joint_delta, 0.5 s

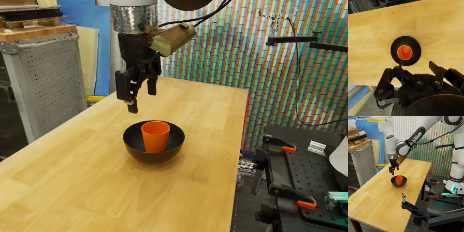R joints 11 14 6 -120 -11 130 30, 547 134 182, -2 -13 -99, 11 99 -13, 88. Camera 340 589 408, 24 -85 -46, -95 -30 5

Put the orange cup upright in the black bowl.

done
